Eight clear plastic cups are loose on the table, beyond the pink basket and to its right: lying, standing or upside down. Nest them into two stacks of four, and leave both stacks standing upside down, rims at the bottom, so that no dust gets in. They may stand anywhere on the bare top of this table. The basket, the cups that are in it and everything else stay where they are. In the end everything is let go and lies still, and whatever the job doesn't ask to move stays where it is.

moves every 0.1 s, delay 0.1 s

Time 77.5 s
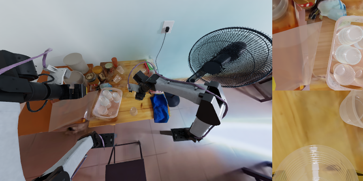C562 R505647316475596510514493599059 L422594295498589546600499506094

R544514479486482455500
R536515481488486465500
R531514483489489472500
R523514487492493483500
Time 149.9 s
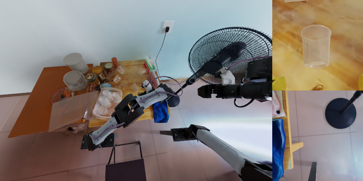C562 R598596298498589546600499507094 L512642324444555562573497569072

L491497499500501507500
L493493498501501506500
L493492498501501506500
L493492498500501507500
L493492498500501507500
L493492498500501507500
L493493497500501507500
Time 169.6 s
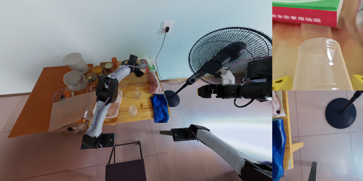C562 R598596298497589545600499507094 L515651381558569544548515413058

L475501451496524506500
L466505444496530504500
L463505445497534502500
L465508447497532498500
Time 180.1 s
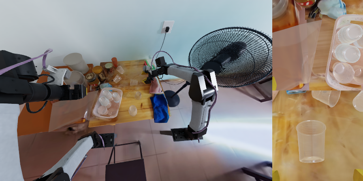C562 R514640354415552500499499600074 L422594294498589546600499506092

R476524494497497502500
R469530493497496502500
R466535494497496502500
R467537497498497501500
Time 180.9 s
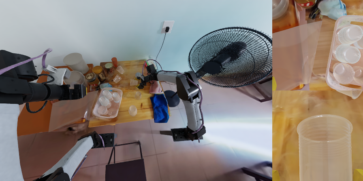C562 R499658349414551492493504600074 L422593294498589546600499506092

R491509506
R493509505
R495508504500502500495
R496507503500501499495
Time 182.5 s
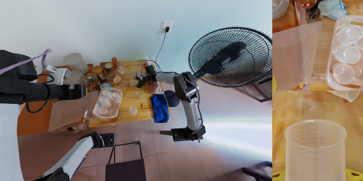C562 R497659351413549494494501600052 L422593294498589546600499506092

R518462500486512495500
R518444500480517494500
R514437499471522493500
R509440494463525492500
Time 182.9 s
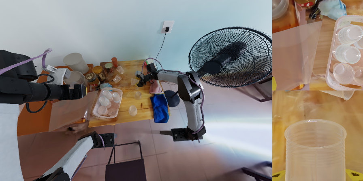C562 R500652350415553495504515599052 L422593294498589546600499506092

R505451490457528491500
R505460486453529490500
R506466483452531489500
R504465481452532488500
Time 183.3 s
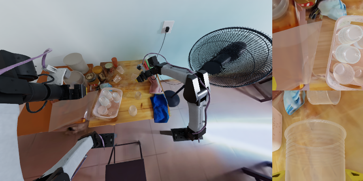C562 R501639349419558495531550581052 L422593294498589546600499506092

R504463481453533488500
R504460482455533488500
R506463480456534487500
R507465478456535486500
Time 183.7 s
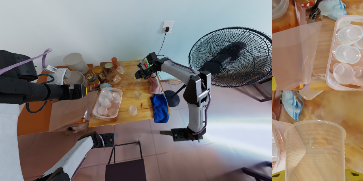C562 R501632345424564491557573538052 L422593294498589546600499506092

R507470474457536485500
R507473472457536485500
R509481467457537483500
R510487465457537481500
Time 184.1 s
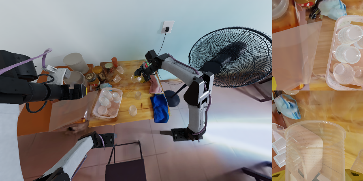C562 R502628338430570486572568484052 L422593294498589546600499506092

R511490464459538479500
R511491462460538478500
R511492461463537478500
R511492460465536479500
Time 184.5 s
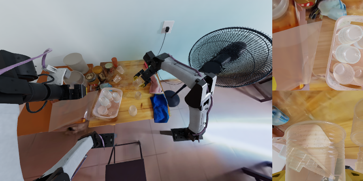C562 R503627328438576479568538437052 L422593294498589546600499506092

R510496465472531481500
R508499469477526484500
R506506481485518488500
R505511490491512492500
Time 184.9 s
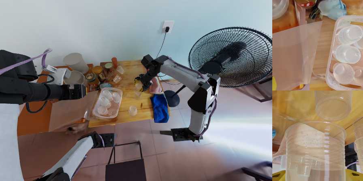C562 R503628318445579473551507414052 L422593294498589546600499506092

R503508498496507496500
R502504501499504499500
R502500502
R503500500
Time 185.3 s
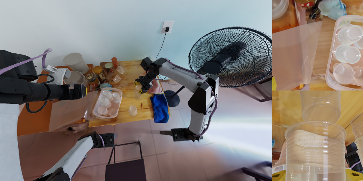C562 R503631317445579473545500411052 L422593294498589546600499506092

R504499499
R505499498
R505499497
R505499497
R505499497
R505499497
R505499497
R505500497
R505499497
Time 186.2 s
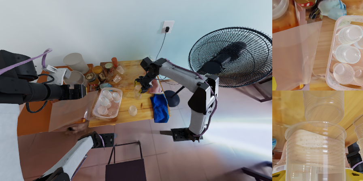C562 R503631318445579473544500410052 L422593294498589546600499506092

R504497498
R503496499
R503496499
R503496499
R503496499
R503496499
R503496498
R502496498
R502496498
R502496499
R503496499
R502496499
R502496499
R502496499
R505490499504500502500
R508484500508500505500
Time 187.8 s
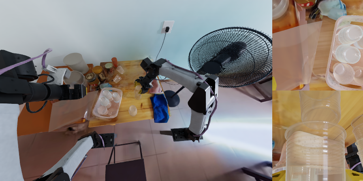C562 R503632317446579473544499410052 L422593294498589546600499506092

R507493499507500504500
R504502502506500503500
R499513504503499501500
R498519503500499499500
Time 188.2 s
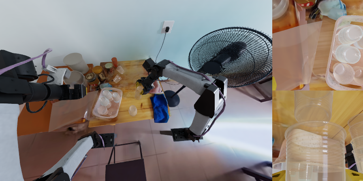C562 R505631315444579475544503410052 L422593294498589546600499506092

R498514504
R499513503
R499513503
R500513502
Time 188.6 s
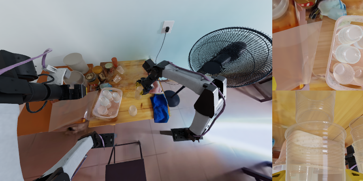C562 R505632315443579476544504410052 L422593294498589546600499506092

R500513502
R500513502
R500513502
R500513502
R500513502
R500513502
R500511501
R500506501
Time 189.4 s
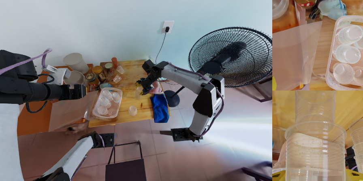C562 R505634316444579475544503410052 L422593294498589546600499506092

hold
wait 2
R500503501
R500506502499500499500
R500509501
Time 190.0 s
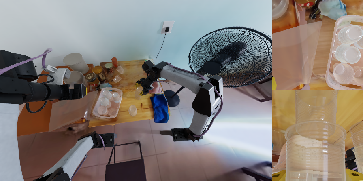C562 R505635316445579475544503410052 L422593294498589546600499506092

R500511501498500498500
R500506501
R501506500498500499500
R501506500498500499500
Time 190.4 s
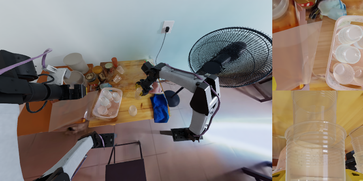C562 R505638316446580473545500410052 L422593294498589546600499506092

R500504500
R500505501
R499505502500501501500
R499506503
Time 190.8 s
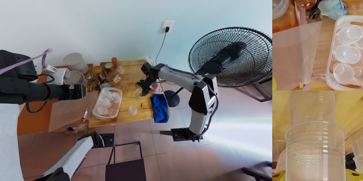C562 R505640316447580472545499411052 L422593294498589546600499506092

R499508503501501502500
R500508503
R500507503
R500506503
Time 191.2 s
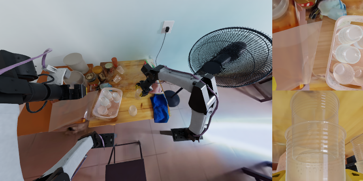C562 R505643316446580473545500410052 L422593294498589546600499506092

R500507502500500502500
R500508501
R500509501
R499508502
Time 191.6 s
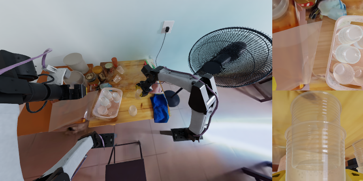C562 R505645317446580474544501410052 L422593294498589546600499506092

R500507501500500502500
R500507501
R500508500
R499506501
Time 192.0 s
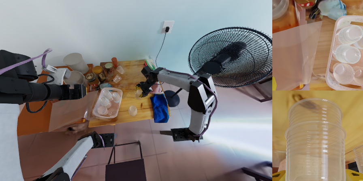C562 R505648317445580474544501410052 L422593294498589546600499506092

R498507500
R499508500
R499509500
R500500500500500500500
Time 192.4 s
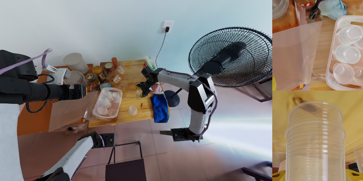C562 R506648317445579474544502410052 L422593294498589546600499506092

hold
hold
hold
R501500500500500500523 L504498512502505500500
R501501499499500499523 L509496524504510500500
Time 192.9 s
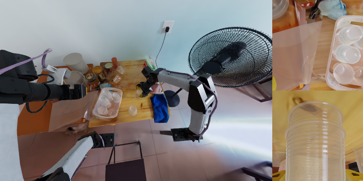C562 R506648317444579474544502410056 L422593294498589546600499506092

R504486499499500500513 L517511539505518498500
R505472498 L525527549505525498500
R507451501503499501500 L532540557505531496500
R508432505507497502500 L535546562505535496500
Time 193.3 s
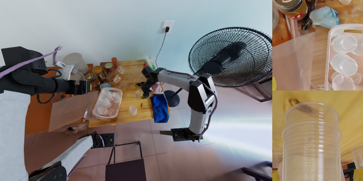C562 R506647317446580473545500410074 L426598304506588547600497492092

R522422503517491503500 L536538570509537496495
R535420498524486503500 L536530574514538496495
R554434490530481502500 L537529573516538495491
R564450486534478500500 L537529573517537494494
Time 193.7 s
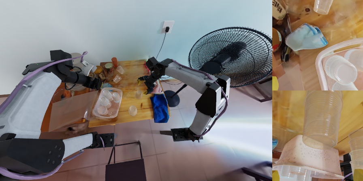C562 R512628319445582482551516416074 L435614324526587542591492460086

R570468481535475496500 L536534568517534494491
R569475481537472493500 L536540563516532493494
R566476482537469491506 L533542551513527494500
R565476482538468489506 L530540544512523494500
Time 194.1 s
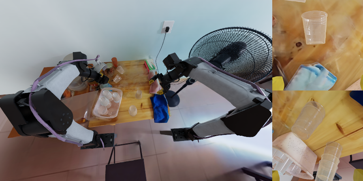C562 R534618314450586498568539438075 L443630344544581539575491434076

R564476482537468486507 L523528531510516496500
R564476482536468483500 L518518522508511497500
R565476482534469479507 L511506513507507499500
R567476482532470476505 L507500509505504499500
